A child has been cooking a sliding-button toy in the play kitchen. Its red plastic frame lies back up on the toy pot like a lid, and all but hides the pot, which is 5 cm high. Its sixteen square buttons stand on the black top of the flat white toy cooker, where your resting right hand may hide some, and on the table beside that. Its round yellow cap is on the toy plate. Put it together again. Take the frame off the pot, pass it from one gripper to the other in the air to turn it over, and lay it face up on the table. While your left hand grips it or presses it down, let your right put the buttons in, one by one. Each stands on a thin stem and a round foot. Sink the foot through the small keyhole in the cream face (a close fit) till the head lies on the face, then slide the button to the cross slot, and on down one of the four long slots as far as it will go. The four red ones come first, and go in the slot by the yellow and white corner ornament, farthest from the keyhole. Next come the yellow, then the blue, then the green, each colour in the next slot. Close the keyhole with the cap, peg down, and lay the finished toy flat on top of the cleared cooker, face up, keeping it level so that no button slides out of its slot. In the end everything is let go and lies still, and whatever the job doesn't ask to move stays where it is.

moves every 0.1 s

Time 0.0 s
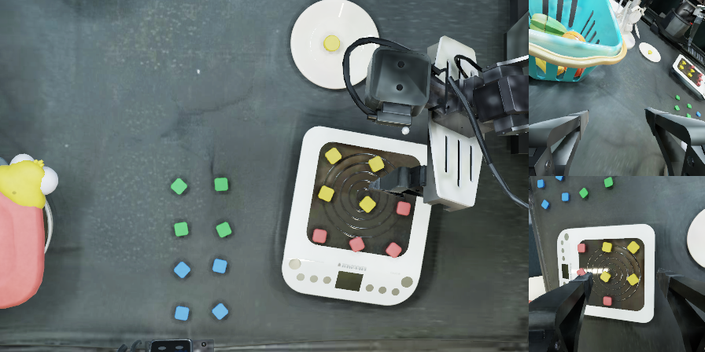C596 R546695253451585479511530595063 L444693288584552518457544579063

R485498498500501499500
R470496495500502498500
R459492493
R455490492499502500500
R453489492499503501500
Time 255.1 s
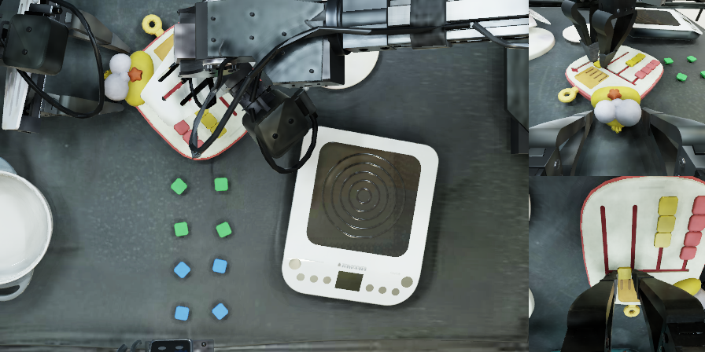C596 R504717276499600500428499430013 L485718274588545487512504599053

R488500497
R488500496
R489500495
R490500494
R490500493
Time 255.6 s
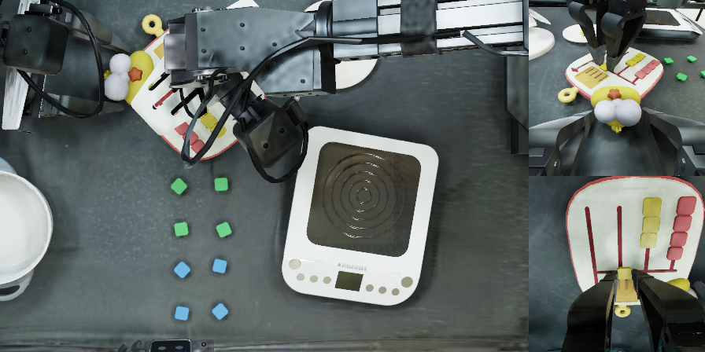C596 R502717273498600500428499430013 L485718274588545487512504599053

R490500492
R491500492
R490500492
R489500491
R489500491
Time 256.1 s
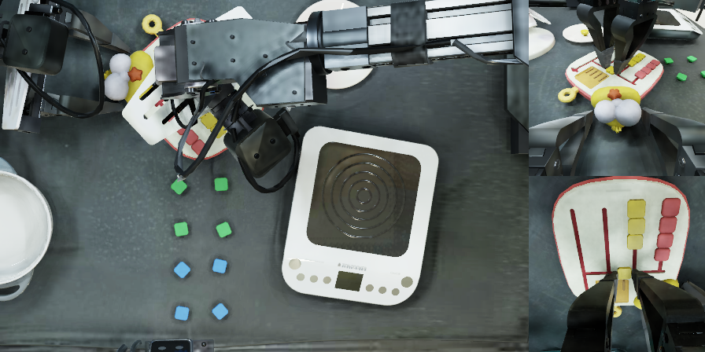C596 R500717271498600500428499431013 L485718274588545487512504599053

R489501491
R489500491
R490500492
R492501492
R493502494
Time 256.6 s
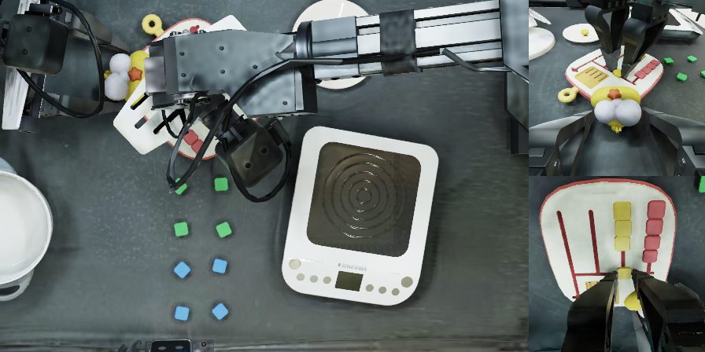C596 R498717269498600500428499431013 L485718274588545487512504599053

R496500493
R500500493
R502498493
R502498493
R504498492
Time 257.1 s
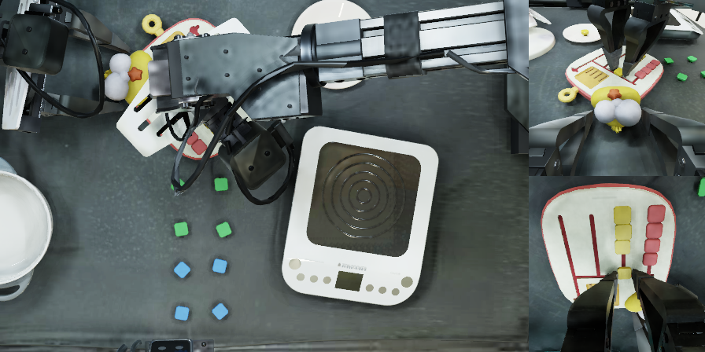C596 R499717269498600501428499431013 L485718274588545487512504599053

R505499494
R505498496
R505498496
R505499496
R504499495 L500499497
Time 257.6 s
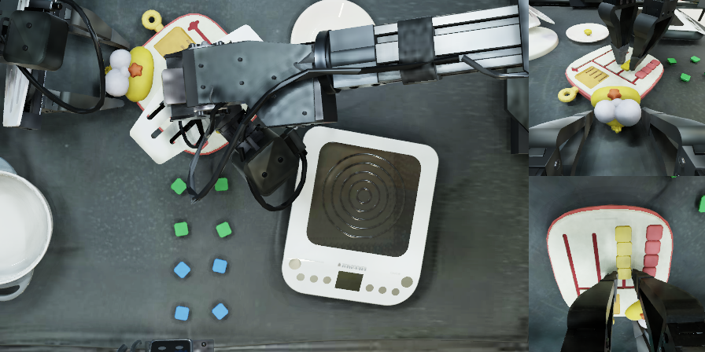C596 R502717267498600500428499430013 L485718275588545488511504599053

R503498495 L500499497
R502498495 L500499497
R501497495 L499500497
R501498495 L500499497
R501498495 L499500498
R501498495 L499500498
R500498495 L499501498
R501498496
R501498496
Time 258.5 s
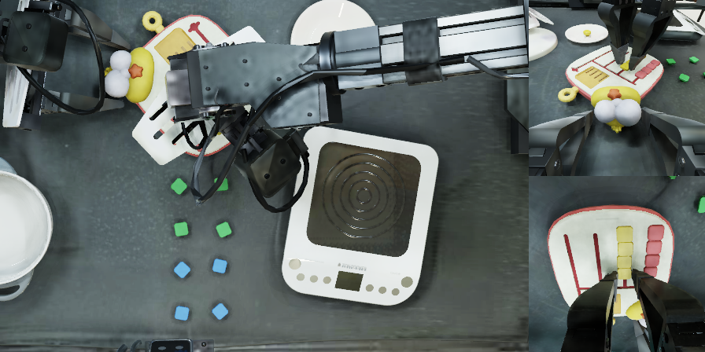C596 R502717267497600500428498431013 L485718274589545488512504599053

R501499497
R500499498
R501500498
R500499498
R500499498
R500499498
R500499498
R501500497
R501500498500499500514
R500499498500499500506
hold
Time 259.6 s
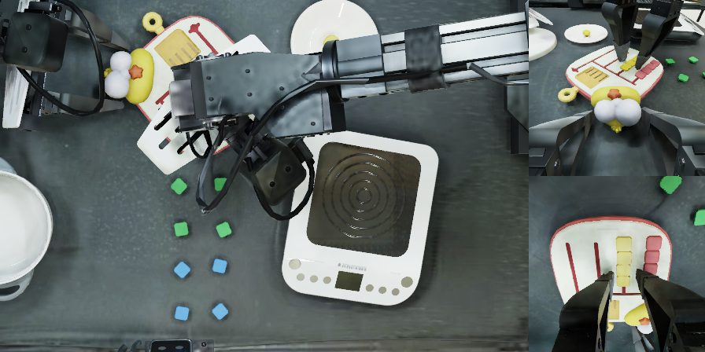C596 R504717264498600500429499429019 L485718274589545488512504599053

R496499505
R496499507
R496499507
R496499506
R498486499500501501510
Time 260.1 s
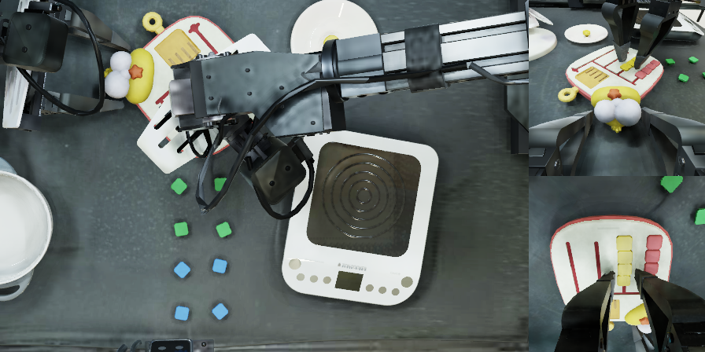C596 R504717265498600500429499430020 L485718274589545488512504599053

R499474491500500501510
R501475475500494501506
R502483462500488501500
R504491457500486500500
R504493456500485500500
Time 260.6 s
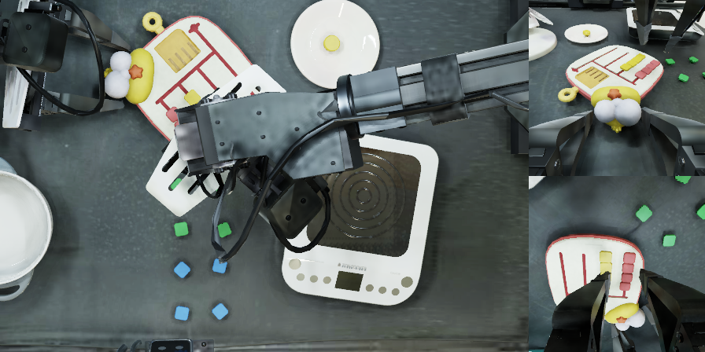C596 R505711255499600500437499422027 L485718274589545488512504599053

R503495457499484500500
R503497459499484500500
R504498458500484500500
R506501456500484499500
R506502457501485498500
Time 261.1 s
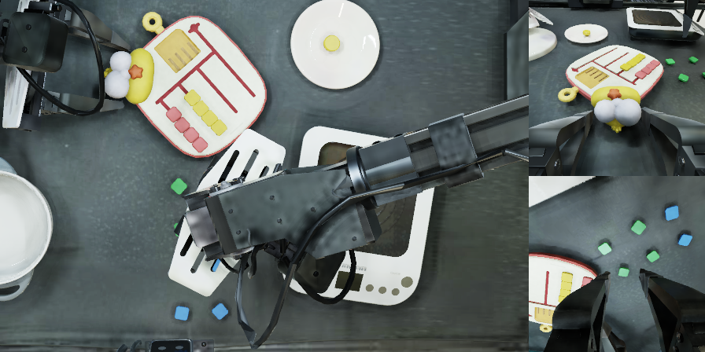C596 R507709238498600499456499410027 L485718274589545488512504599053

R506505457501485498500
R506507459500485499500
R506508463500486499500
R504506475500491499500
R502512484500495499500
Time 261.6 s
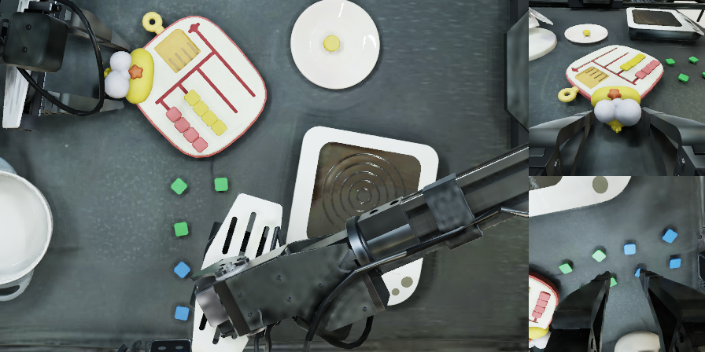C596 R510711224500600500473500404027 L485718274589545488512504599053

R501517490
R500518492
R501517493
R503516493
R505513494
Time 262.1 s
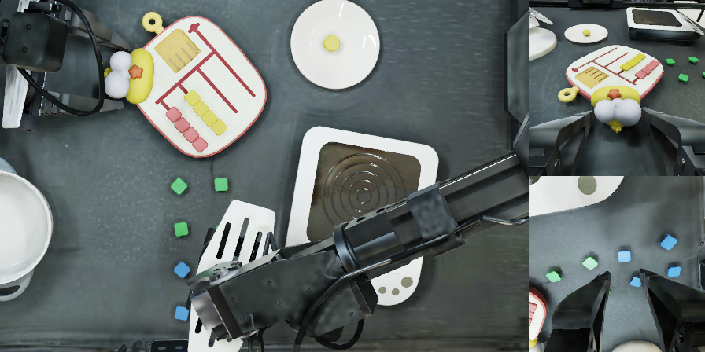C596 R509716222499600499474499404027 L485718274589545488512504599053

R505513496
R505514496
R506515497
R506514497
R506511497
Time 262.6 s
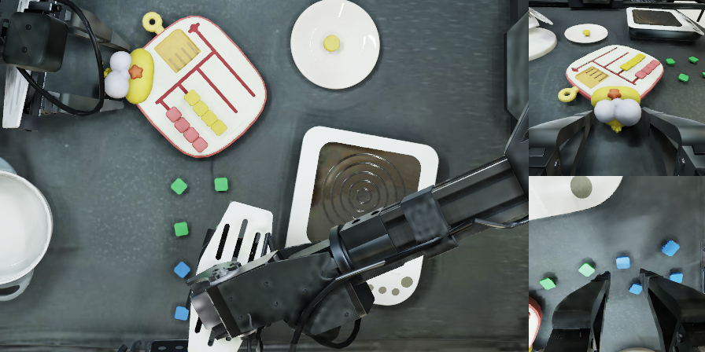C596 R509719222499600499474499404027 L485718274589545488512504599053

R505509498
R505506497
R505506497
R505506497
R506506497
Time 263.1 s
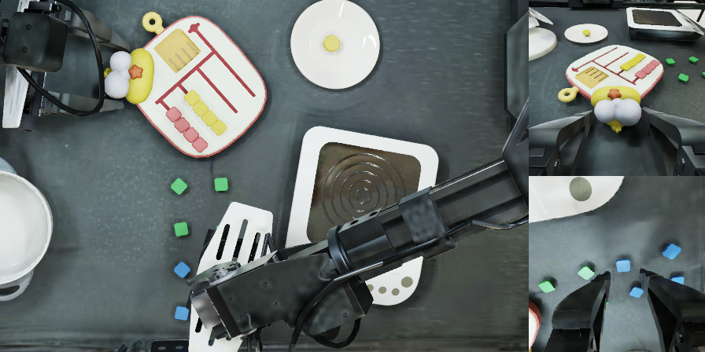C596 R509720221499600499474499403027 L485718274589545488512504599053

R504504498
R502503498
hold
hold
hold
hold
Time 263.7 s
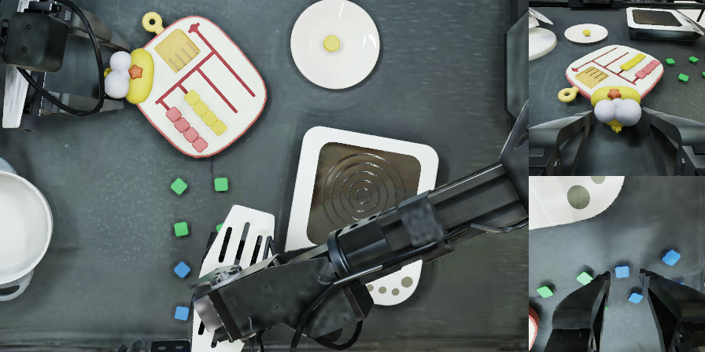C596 R510721221500600499474499403027 L485718274589545488512504599053

R501500500500499500472
R501500500500499500472
R500500500500500500486
R500500500500500500489
R500500500500500500489
R500500500500500500489
R500495500
R500490500
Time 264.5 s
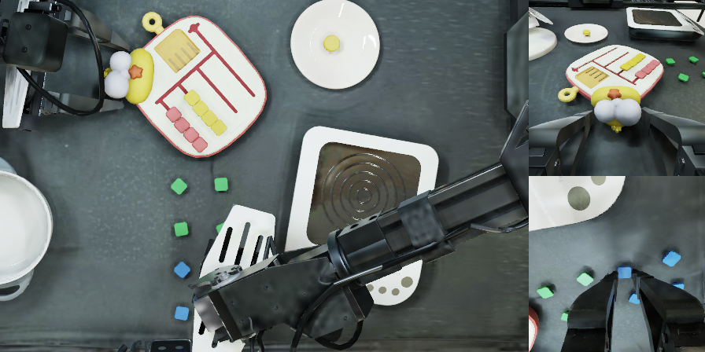C596 R510721221501600500474500403012 L485718274589545488512504599053

R499475505
R498461508
R496463521499505502490
R493472533499509503490
R494483541499512503490
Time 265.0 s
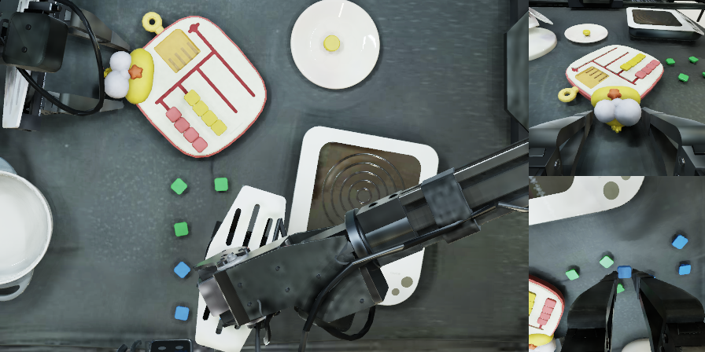C596 R511712228502600500470501405013 L485718274589545488512504599053

R496489544500513503490
R497491544500513503490
R498493544500513502490
R498494545499513502490
R498494545499513502490
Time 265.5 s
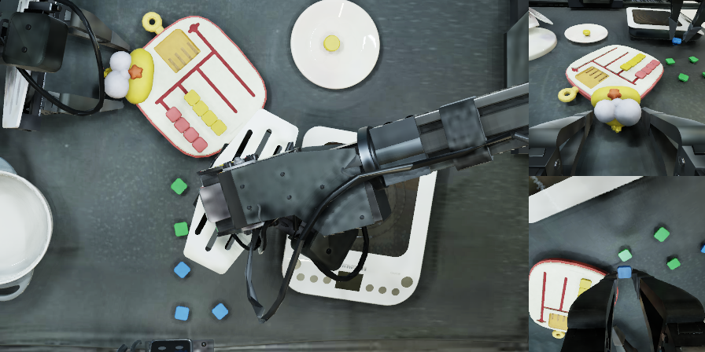C596 R511711246501600500453500412013 L485718274589545488512504599053

R498494545500514502490
R498495545500514502490
R499495545500513502490
R499495546500513502490
R498495546500513502490
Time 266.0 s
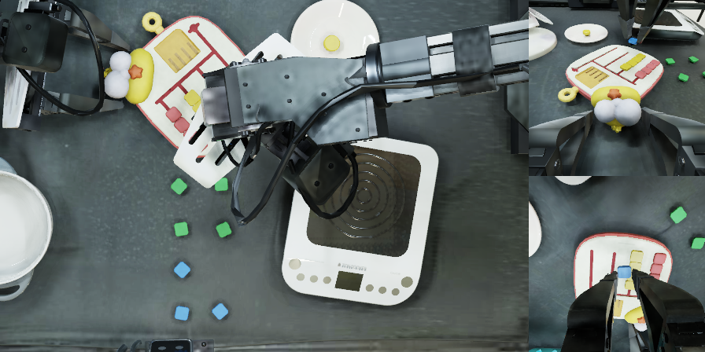C596 R511711265500600500438500422013 L485718274589545488512504599053

R497495543500512502490
R498496538500511502490
R498497529500508502490
R494498522500505502490
R491499517500503502490
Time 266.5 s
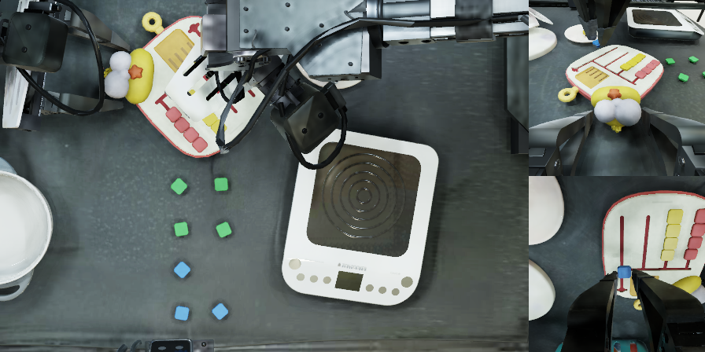C596 R510711277499600500429499430013 L485718274589545488512504599053

R489500514
R488501513
R490501510
R491502509
R491502509
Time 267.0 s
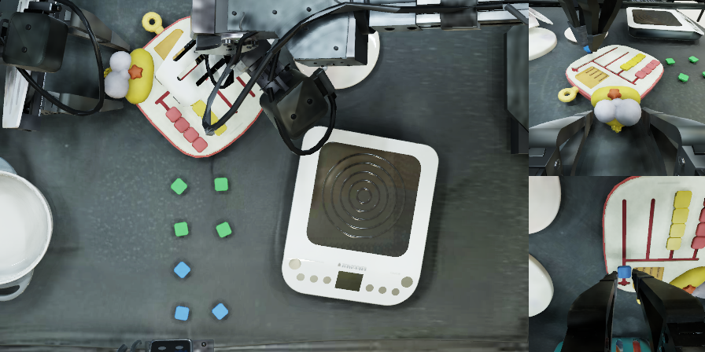C596 R508712280498600500429499430013 L485718274589545488512504599053

R490503510
R490502510
R492501509
R493500507
R494499505
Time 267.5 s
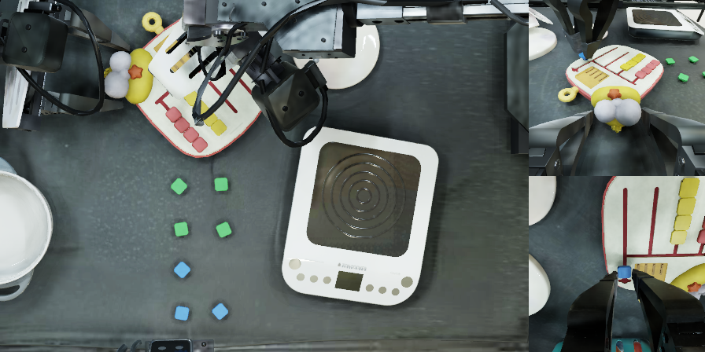C596 R506714282498600500428499430013 L485718274589545488512504599053

R495498504
R495498505
R495498505
R497499504
R498499502
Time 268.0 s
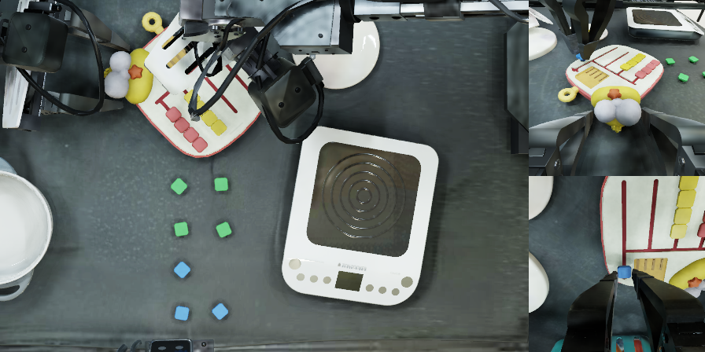C596 R505714283498600500428498431013 L485718274589545488512504599053

hold
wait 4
R498501502
R496502505
R497502504
R497502504
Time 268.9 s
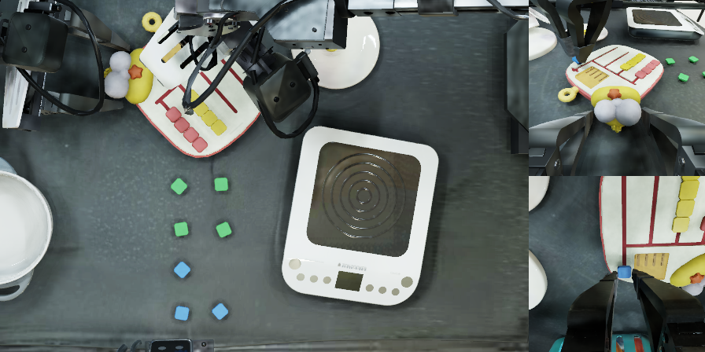C596 R504714284497600500428498431013 L485718274589545488512504599053

R496502504
R496502504
R497501503
R498500502
hold
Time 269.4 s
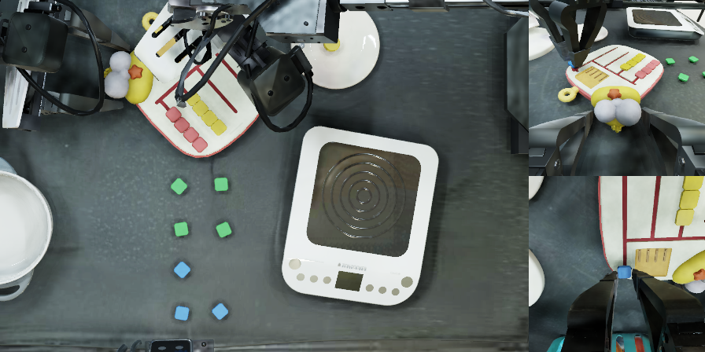C596 R503715286497600500428498431013 L485718274589545488512504599053

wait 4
R500501499
R499502499
R499503500
R499504499
R499505500
R499506500
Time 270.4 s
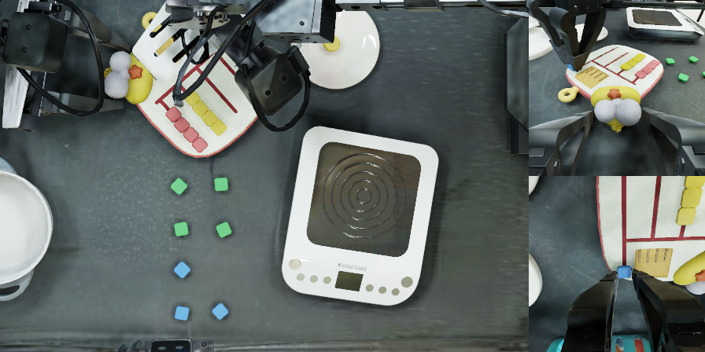C596 R502716286497600500428498431013 L485718274589545488512504599053

R500505499
R501503499
R501502499
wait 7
R502501499
hold
hold
R502500498
R503498495500499500490
R503498492
R504496492500498501490
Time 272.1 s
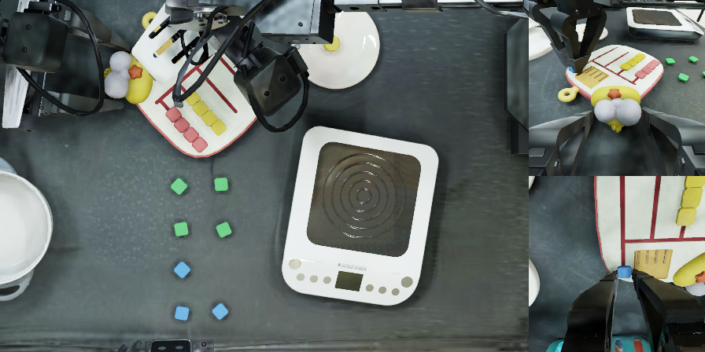C596 R502717285497600500428498430013 L485718274588545488512504599053

R504496490
R504497491
R505497491500500500490
R507498490
R507499490
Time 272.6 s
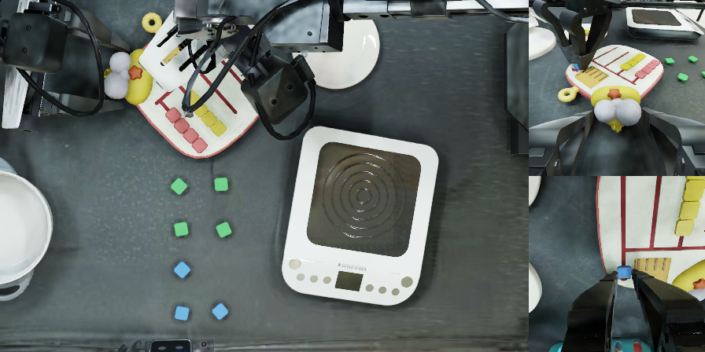C596 R504717284496600500428498431013 L485718274588545488512504599053

R507498491
R508500493
R508500493
R509500492
R508500492
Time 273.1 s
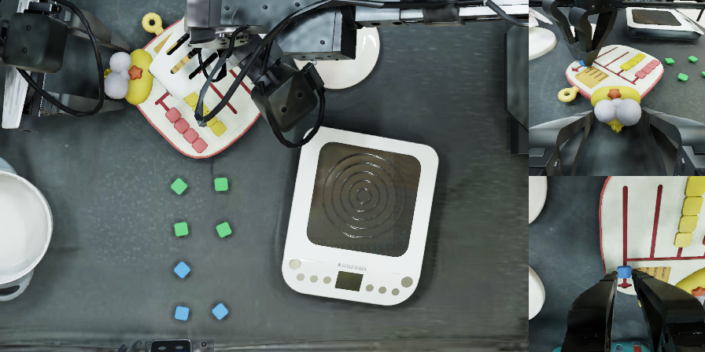C596 R506717282496600500428497430013 L485718274588545488512504599053

R506500493
R504500495
R504500495
R504500496
R503499496
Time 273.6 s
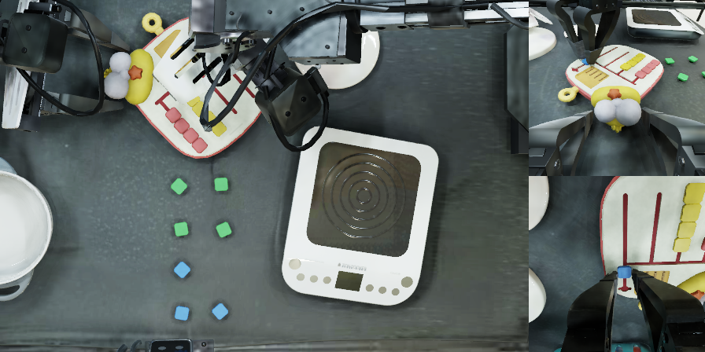C596 R507717281496600500428497430013 L485718274588545488512504599053

R503500497
R502500498
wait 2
R498497498
R497496497500501501490
R495493497
